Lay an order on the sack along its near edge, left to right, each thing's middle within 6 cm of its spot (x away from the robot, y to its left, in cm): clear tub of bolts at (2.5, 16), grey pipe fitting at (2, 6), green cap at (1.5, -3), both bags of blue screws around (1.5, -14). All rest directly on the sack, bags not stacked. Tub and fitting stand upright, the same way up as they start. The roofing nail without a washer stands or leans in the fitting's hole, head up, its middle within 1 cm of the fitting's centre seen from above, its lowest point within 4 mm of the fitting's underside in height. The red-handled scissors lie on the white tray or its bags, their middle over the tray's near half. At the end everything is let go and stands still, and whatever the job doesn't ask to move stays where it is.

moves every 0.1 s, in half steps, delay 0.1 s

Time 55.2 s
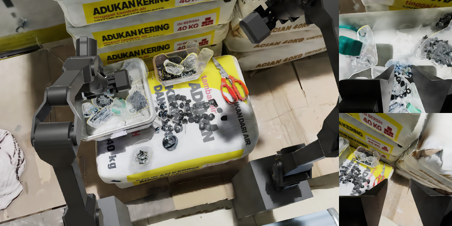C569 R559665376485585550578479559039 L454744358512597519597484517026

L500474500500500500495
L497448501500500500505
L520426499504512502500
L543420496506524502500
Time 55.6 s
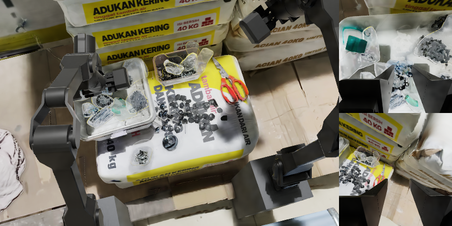C569 R559665376485585550578479559039 L454736358512598518598485515026

L560420490506530502500
L564424487506530500500
L557434487506526500500
L552444489506524500500
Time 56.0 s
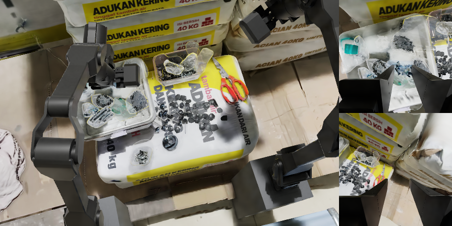C569 R559665376485585550578479559039 L466722354514597519599487495026

L528466496504514502500
L511486500
L501496503
L501496503
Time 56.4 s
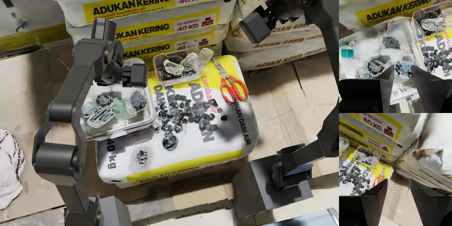C569 R559665376485585550578479559039 L469719353515597519599487488026

L501496503
hold
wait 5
L512502503500504500500
L545510512502516501500
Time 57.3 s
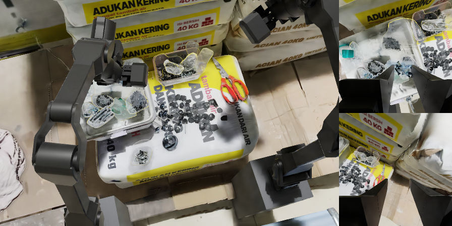C569 R559665376485585550578479559039 L469718354515597520598487488026

L591524520505532504500
L638538522507546505500
L673546515510556506500
L703556495510564506500
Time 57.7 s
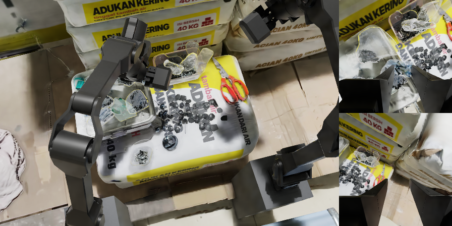C569 R559665376485585550578479559039 L493725357518597519591491460026

L722564471510570506500
L727570442511570505500
L715572420514566504500
L693570405512562503500
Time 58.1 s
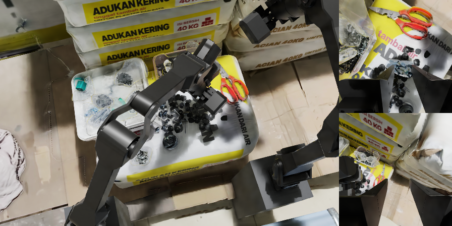C569 R559665376485585550578479559039 L536739345524596517562498422026

L659560403510552502500
L613548419507540503500
L568528446506524502500
L527512477502510501500
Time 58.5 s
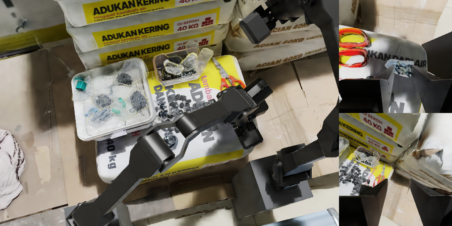C569 R559665376485585550578479559039 L560750328527595514536504407026

L503504497
L498500504
hold
hold
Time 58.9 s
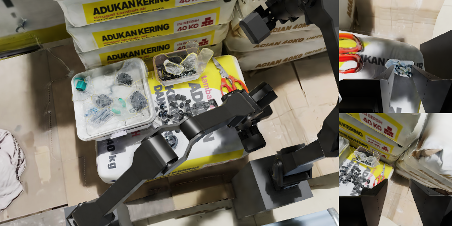C569 R559665376485585550578479559039 L560750328527595514536504407026

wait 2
L500510500
L500520500
L498526499
L498518499
L500514500
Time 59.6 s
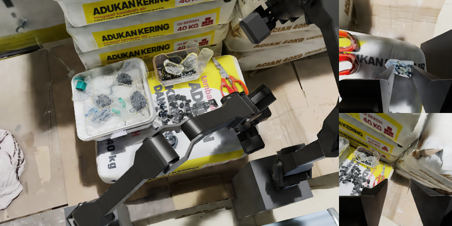C569 R559665376485585550578479559039 L560754328526595514536504407026

L502512501
L500510500500500500516
L500504500500500500516
L498504499500500500511
